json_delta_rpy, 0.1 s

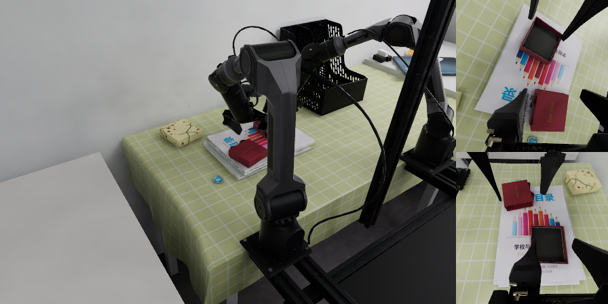R 366 11 90, 3 65 -76, 100 -2 2, 68. L 308 134 92, -4 -45 -89, -91 -35 22, 99. Camera -362 667 631, 68 -45 -58, -55 -83 0

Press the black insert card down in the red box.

{"right": {"position": {"x": 0.2, "y": 0.0, "z": -2.3}, "grip": 0.55}, "left": {"position": {"x": -6.5, "y": 4.0, "z": 1.2}, "rotation": {"roll": 3.6, "pitch": 1.2, "yaw": 4.9}}}
